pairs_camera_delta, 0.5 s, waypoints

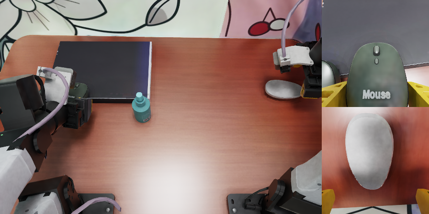R 380 -79 613, 1 46 89, 7 -89 46, 87. L -227 -17 582, 6 -35 94, 99 15 -1, 57. Camera 581, -1 -46 -89

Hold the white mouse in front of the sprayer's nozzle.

R: position x=-2 y=+22 z=+32 rotation rx=-1.5 ry=-0.5 rz=+0.3 grip=-11 | L: position x=-1 y=+15 z=+25 rotation rx=-0.8 ry=+0.4 rz=+0.4 grip=-3
